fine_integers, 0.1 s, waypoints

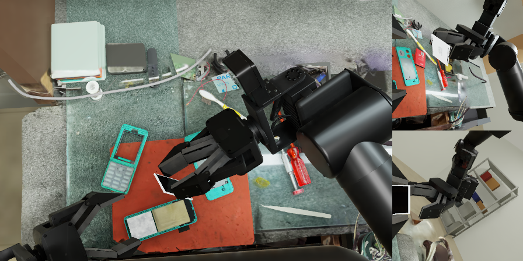R 252 30 204, -48 88 -6, 74 36 -56, 39. L 199 106 177, 39 -83 -39, -90 -26 -35, 65. Camera 157 6 898, 23 -1 -97, -6 -100 0
25155,2951,20442,-12190,-11005,-3641,3917,19861,10647,17677,16902,-16106,14383,6531

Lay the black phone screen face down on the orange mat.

26306,1966,22928,-11508,-9590,-3466,3604,20465,9251,21936,16056,-16398,15782,6708
